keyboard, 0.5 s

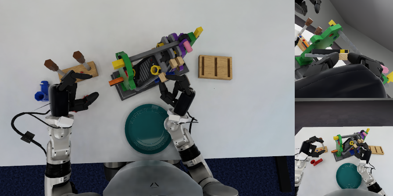R 59 536 168, -72 -17 68, 60 -65 47, 18, tips -12 68 124, -12 95 121, -48 41 56. L -153 504 137, 83 30 47, -18 -65 74, 45, tips 11 50 125, 12 103 133, 47 35 55. Camera 692, 1 98 20, 100 -1 0

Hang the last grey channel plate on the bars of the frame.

R> a5 f1 w12 x18 L> z5 index 0 1 0
